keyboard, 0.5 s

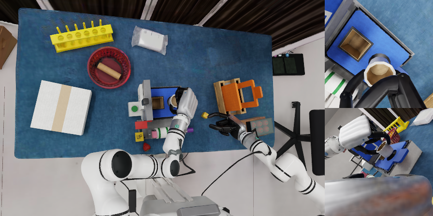R 420 816 1, -94 13 30, 29 76 58, 56, tips -14 89 128, -29 135 148, -26 72 85, -38 80 64, -56 81 57. L 272 825 82, 0 100 -1, 70 0 72, 47, tips 26 92 118, 48 135 138, 41 79 83, 54 82 67, 68 86 54. Camera 949, 25 97 6, 97 -25 0

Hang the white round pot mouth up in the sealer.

R> d10 f15 w6 i6 q4 l19 x4 L> x22
